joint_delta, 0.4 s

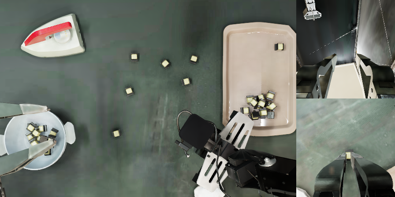R joints -13 10 41 -38 15 54, 124 -98 20, 25 39 -89, 84 -54 0, 12. L joints 36 -29 58 30 -53 -26, 147 129 368, 19 -93 33, 98 20 0, 42. Camera 145 7 861, 7 0 -100, -1 -100 0

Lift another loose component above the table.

R499461483596551404488
